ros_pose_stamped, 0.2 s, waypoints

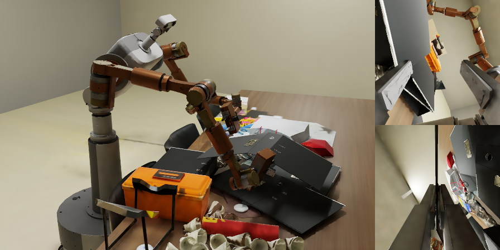R 910 -237 216, 35 94 -8, -36 6 -93, 2. L 639 150 211, -4 -100 -1, -38 1 93, 50. Base. Camera 1020 -1721 902, -28 90 -34, 95 30 0
right_pose: {position: {x: 0.9101, y: -0.2374, z: 0.2163}, orientation: {x: -0.686, y: 0.259, z: 0.004, w: 0.680}}
right_gripper: {position: 0.0018}
left_pose: {position: {x: 0.6387, y: 0.1500, z: 0.2105}, orientation: {x: 0.693, y: -0.150, z: 0.122, w: 0.695}}
left_gripper: {position: 0.0500}
base: {forward: 0.0000, left: 0.0000, turn_left: 0.000}

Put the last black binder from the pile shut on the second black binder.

right_pose: {position: {x: 0.8928, y: -0.2323, z: 0.2213}, orientation: {x: -0.686, y: 0.250, z: 0.009, w: 0.683}}
right_gripper: {position: 0.0000}
left_pose: {position: {x: 0.6391, y: 0.1494, z: 0.2113}, orientation: {x: 0.694, y: -0.150, z: 0.122, w: 0.693}}
left_gripper: {position: 0.0501}
